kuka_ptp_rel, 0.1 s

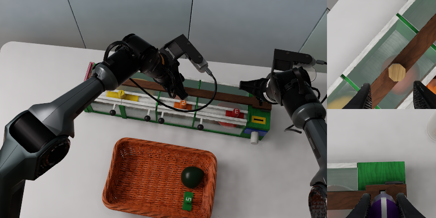R joints 13 107 -79 -15 43 25, 451 -256 165, 43 -3 -90, -8 -100 0, 22. L joints -33 131 -115 1 58 12, 455 -8 167, 26 -27 -93, -75 -67 -2, 33. Camera 20 -35 939, 41 5 -91, 12 -99 0

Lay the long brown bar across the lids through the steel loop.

R: PTP_REL {A1 -0.06, A2 -0.09, A3 0.21, A4 0.15, A5 -0.13, A6 -0.31}
R: GRIP(9.9)
L: GRIP(34.2)
